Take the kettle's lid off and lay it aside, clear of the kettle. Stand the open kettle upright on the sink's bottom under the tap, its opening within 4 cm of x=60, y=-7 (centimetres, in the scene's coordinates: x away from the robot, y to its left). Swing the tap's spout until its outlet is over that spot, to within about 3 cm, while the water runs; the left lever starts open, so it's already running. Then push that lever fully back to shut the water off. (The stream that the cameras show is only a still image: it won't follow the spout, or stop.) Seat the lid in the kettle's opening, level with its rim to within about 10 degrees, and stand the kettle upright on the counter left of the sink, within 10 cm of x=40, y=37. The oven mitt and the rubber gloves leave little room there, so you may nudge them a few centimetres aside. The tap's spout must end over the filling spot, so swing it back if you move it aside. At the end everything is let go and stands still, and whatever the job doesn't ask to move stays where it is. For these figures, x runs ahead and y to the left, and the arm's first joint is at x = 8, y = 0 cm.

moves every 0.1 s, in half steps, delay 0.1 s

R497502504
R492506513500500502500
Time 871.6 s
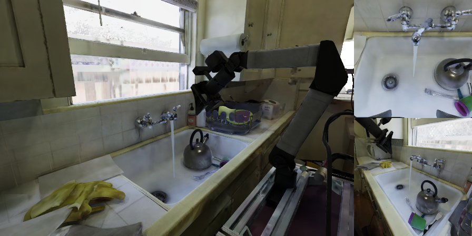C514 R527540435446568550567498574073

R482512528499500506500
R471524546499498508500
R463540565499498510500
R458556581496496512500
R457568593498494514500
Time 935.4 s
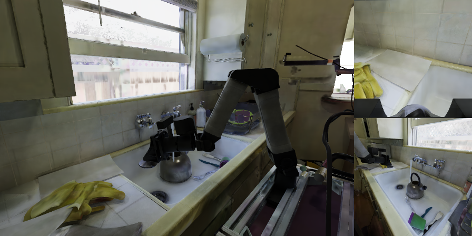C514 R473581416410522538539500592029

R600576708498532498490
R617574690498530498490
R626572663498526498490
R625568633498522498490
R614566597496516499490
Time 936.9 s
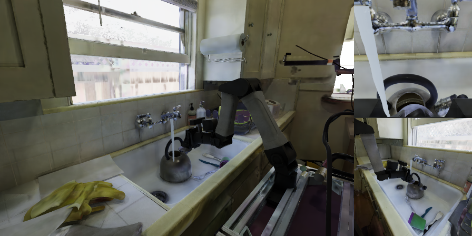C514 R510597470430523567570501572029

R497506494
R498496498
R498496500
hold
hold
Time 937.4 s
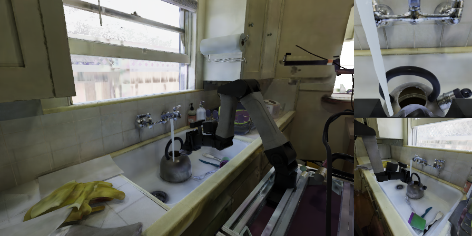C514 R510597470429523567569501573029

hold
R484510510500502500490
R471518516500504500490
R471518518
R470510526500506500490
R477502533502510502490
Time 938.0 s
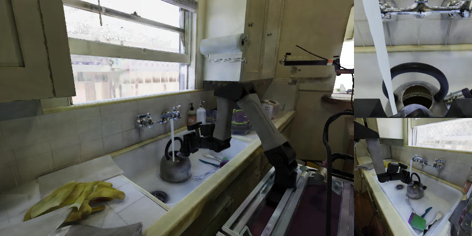C514 R505601469427524564566502575029

R481502538502512502490
R485510532498512500490
R495510523498512498490
R495508523496510497490
R494510525496510497490
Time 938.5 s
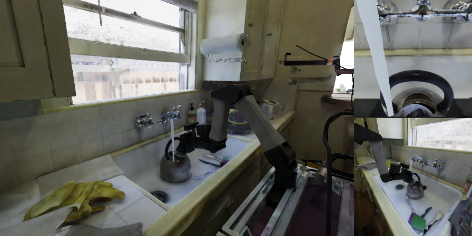C514 R502600472428521566567501574029

R492512527496510497490
R492516527494510497490
R497518522493510495490
R500518516493510495490
R504516513493510495490
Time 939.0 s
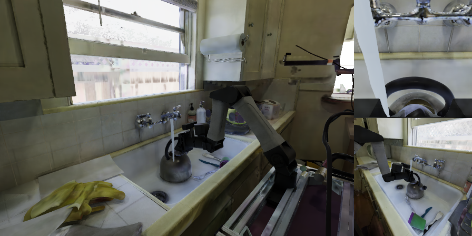C514 R499600475428519566567500574029

R504518513493510495490
R506518513493510495490
R506516513493510495490
R505514509494508497490
R503510505494506497490
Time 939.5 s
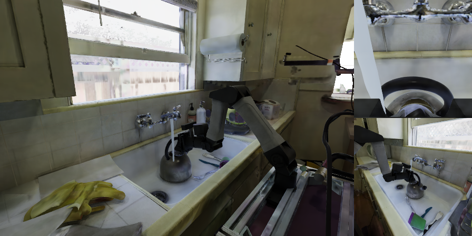C514 R500601476430522568570500572029

R502506502
hold
hold
R498496502
R498494500
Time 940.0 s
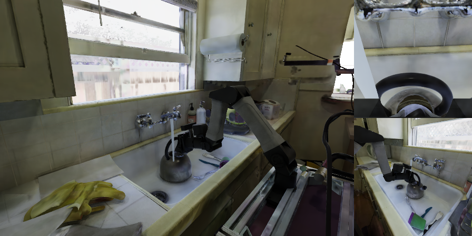C514 R500603476431524569571501570029

R498494500
R498496500
R498496500
R500496500
R500496500
R500496500
R491502509
R482506516
R482508516
R484514512
R489520507
R491520505
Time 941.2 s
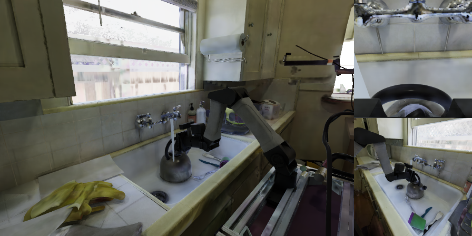C514 R496602480431521569571501571029

R493522505
R493524505
R495524503
R498528500
R501532496
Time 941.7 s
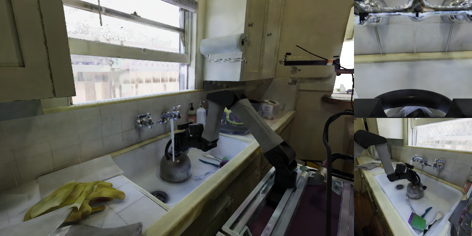C514 R495603481431521569571501571029

R503530496
R502522498
R502512500
R500508500
R500510500
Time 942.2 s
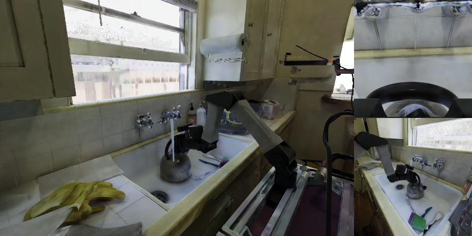C514 R495605481431523569571501571029

R502508500
R502510500
R502508498
R502508498
R502508498
R502508498
R502508498
R502508498
R503508496
R503504496498498500518
R503500496498498500518
R503500496498498500517
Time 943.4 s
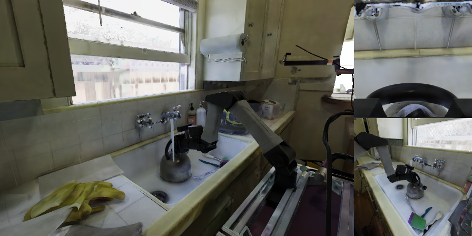C514 R495606481431522569571501571045

R502496498
R510482489500498498500
R517466482
R538444463510496489500
R551410451520492485500
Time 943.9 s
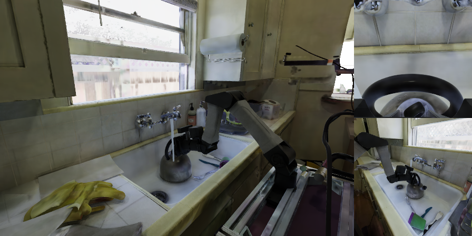C514 R499607476432527568570500571046

R553386451533490478511
R547380456542486474511
R530402472547484468507
R522430485546484462500
R517454494542484457500
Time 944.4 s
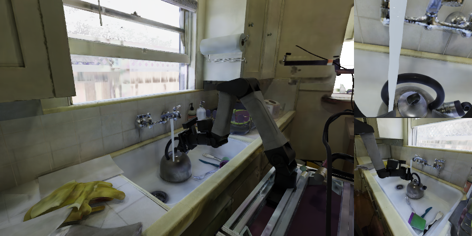C514 R505593469430524567563477574058

R517466494541484455500
R517462494541484455500
R515458496542484457500
R515454496544484458500
R515454496544484458500
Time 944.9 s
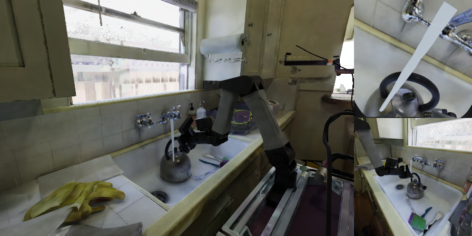C514 R507592469430528565547449572058

R515454494544484458500
R515454496544484458500
R515454496544482458500
R515454496542482457500
R513452496542482457500
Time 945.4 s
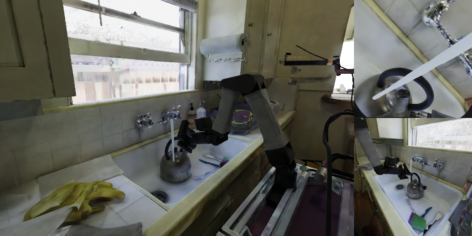C514 R508590468430532564521423561058

R513452496544484460500
R513452494544484460500
R513456494544484458500
R513452494542482457500
R513450496544482460500
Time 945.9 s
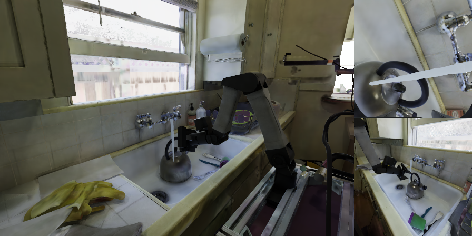C514 R509588467432535564495410544058

R513452496537484465500
R511456495532488470500
R509460495525492481500
R507462495518494488500
R507464495513496494500
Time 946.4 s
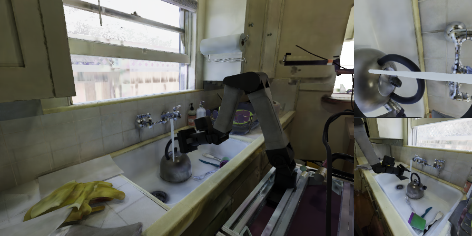C514 R510586467433537564481407533058

R507464495510496497500
R505464495510496499500
R505464495508498499500
R503468496508498501500
R500476500
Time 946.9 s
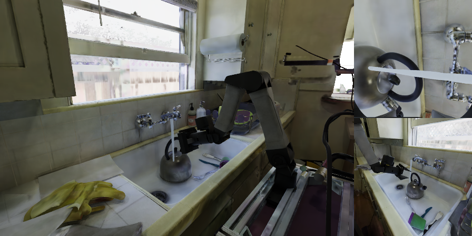C514 R510582467432534565480406528058

R502494498
R502504498
hold
hold
hold
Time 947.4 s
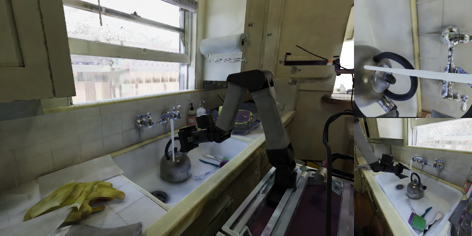C514 R510581467432534565479406527058

R481506520
R462514537
R446520553
R444530555
R464536537495502495500
R476540529495502495500
R478540527495502495500
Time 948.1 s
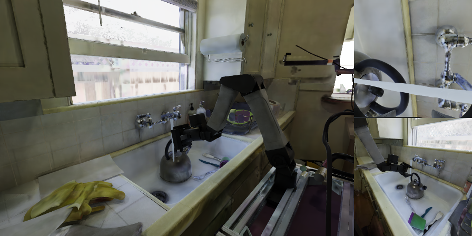C514 R502581475431531566481405526058

R483538524495502495500
R483534524495502495500
R485532522495502495500
R483532524495502495500
R487534518495502495500
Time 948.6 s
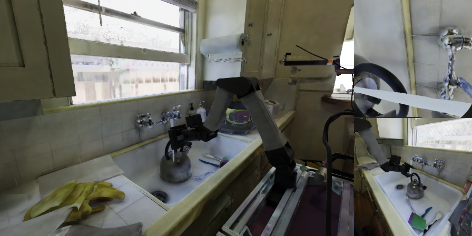C514 R498583478432531566481405526058

R489538519495502495500
R489538519495502495500
R487538520495502495500
R487534520497502495500
R492532517
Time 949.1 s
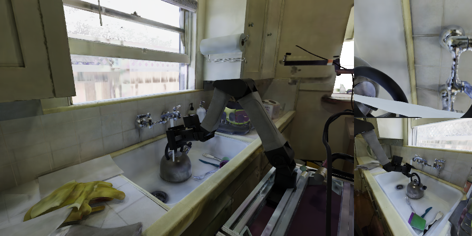C514 R496585480432532566481405526058

R496532514497502495500
R498530512495502495500
R498528512497502495500
R498528512
R499526506
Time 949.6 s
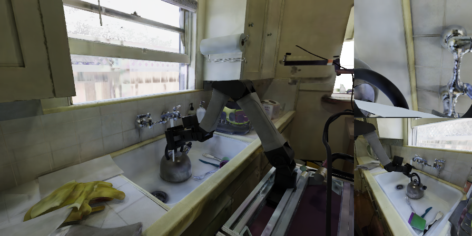C514 R495587481432533565480406527058

R502518502
R502506502
R499496504
R498494502
hold
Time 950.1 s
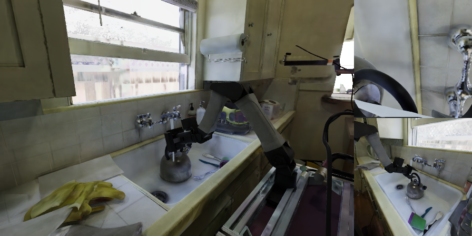C514 R495589481433535565479406528058

hold
R500500500500500502460
R500500500500500502460
R500500500500500500460
R498490502501498504477
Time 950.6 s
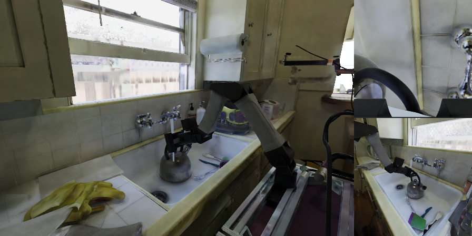C514 R495590481433536565477407529019

R498486502501500504481
R496486501501500506481
R496488499501500504481
R484478500
R472470498
R463454493
R452442483
R439416461503498508490
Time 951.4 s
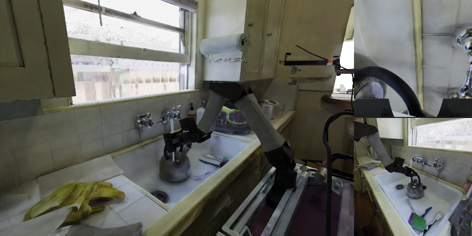C514 R494590481436539566475408529019

R429390444503496510490
R438360423504496515490
R451362445508498517490
R471336449513502522490
R488346482519506523490
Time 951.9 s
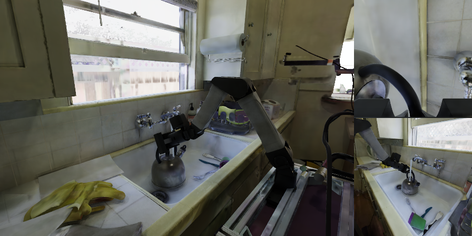C514 R483586463434548557467413536018

R512328469521510523490
R514340486525512524490
R512358498525512524490
R506348471523508525490
R517332440519502523490
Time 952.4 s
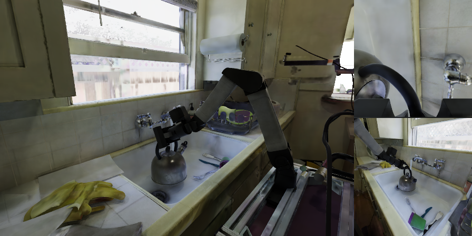C514 R487578459436548560468412536018

R515336448519502523490
R504348474520502527490
R510346471520502529490
R532344448515494522490
R534354456513496520490
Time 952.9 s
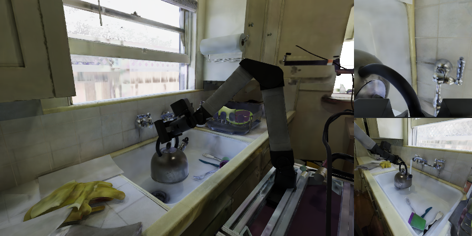C514 R490567447434549557466413535018

R535340438511488520490
R532340430507480519490
R528370443508484515490
R532372428504478513490
R527392435502478512490
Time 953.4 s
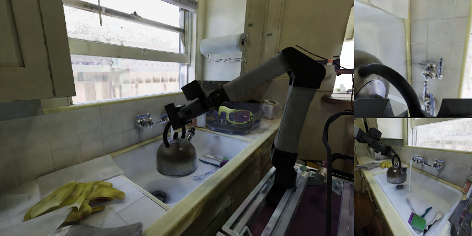C514 R499549434429550549462414534018

R527398435501476510490
R514404458504482515490
R499408478509490519490
R489410492513494524490
R482406497514496526490
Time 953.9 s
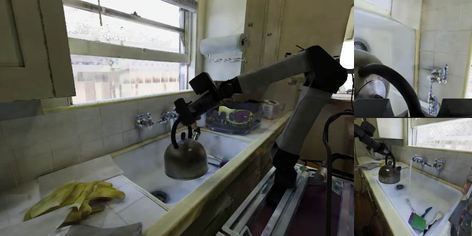C514 R504549427429558541454419536018

R482400501514496530490
R481400503514496530490
R481402503514496528490
R481416503512496526490
R483444504510496518490
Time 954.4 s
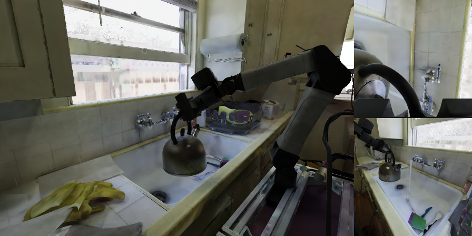C514 R503540427425550542461414533018

R488476502507498511490
R490496503
R494504501
R496506501
R496508501
